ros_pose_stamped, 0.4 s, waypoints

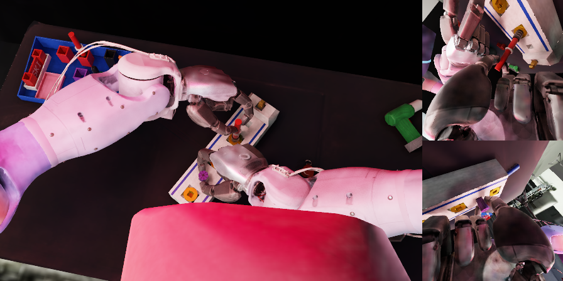R 346 76 66, -8 50 -86, -99 -16 -1, 17, tips -49 -75 197, -46 -101 197, -28 -75 101, -8 -76 93, 11 -84 84. L 444 14 131, -36 -53 -77, 83 -56 0, 10, tips -43 86 191, -43 105 191, -28 79 96, -7 80 91, 13 87 82. Camera 172 37 790, 34 4 -94, 13 -99 0
right_pose: {position: {x: 0.3464, y: 0.0762, z: 0.0655}, orientation: {x: -0.737, y: 0.623, z: 0.198, w: 0.172}}
right_gripper: {position: 0.0173}
right_thumb: {thumb_x: -0.0486, thumb_y: -0.0754, thumb_z: 0.1969}
right_index: {index_x: -0.0457, index_y: -0.1011, index_z: 0.1968}
right_middle: {middle_x: -0.0282, middle_y: -0.0746, middle_z: 0.1010}
right_ring: {ring_x: -0.0083, ring_y: -0.0757, ring_z: 0.0926}
right_little: {little_x: 0.0113, little_y: -0.0838, little_z: 0.0837}
left_pose: {position: {x: 0.4442, y: 0.0137, z: 0.1305}, orientation: {x: 0.831, y: 0.438, z: -0.302, w: 0.161}}
left_gripper: {position: 0.0103}
left_thumb: {thumb_x: -0.0434, thumb_y: 0.0859, thumb_z: 0.1910}
left_index: {index_x: -0.0434, index_y: 0.1048, index_z: 0.1908}
left_middle: {middle_x: -0.0276, middle_y: 0.0788, middle_z: 0.0964}
left_ring: {ring_x: -0.0068, ring_y: 0.0800, ring_z: 0.0906}
left_little: {little_x: 0.0125, little_y: 0.0866, little_z: 0.0820}

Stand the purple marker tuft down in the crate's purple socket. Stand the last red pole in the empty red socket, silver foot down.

right_pose: {position: {x: 0.3339, y: 0.0583, z: 0.0650}, orientation: {x: -0.774, y: 0.578, z: 0.206, w: 0.158}}
right_gripper: {position: 0.0000}
left_pose: {position: {x: 0.4390, y: 0.0113, z: 0.1308}, orientation: {x: 0.802, y: 0.489, z: -0.292, w: 0.179}}
left_gripper: {position: 0.0000}
